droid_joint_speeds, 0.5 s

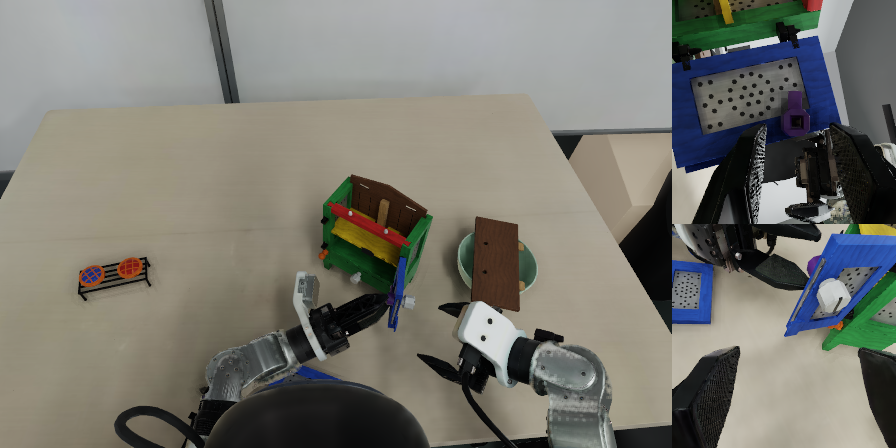R joints -11 -40 -20 -37 6 45 72, 267 -147 134, 53 68 -51, 84 -48 24, 66. L joints -34 1 3 19 -82 59 -16, 314 -76 137, 38 -89 24, -21 17 96, 36. Camera 19 2 671, 63 -3 -78, -2 -100 2

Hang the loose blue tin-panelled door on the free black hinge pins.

[0.20, 0.04, 0.38, -0.14, -0.05, 0.09, -0.14, 0.02, 0.02, 0.24, -0.01, -0.08, 0.07, 0.07, -0.16, 0.56]
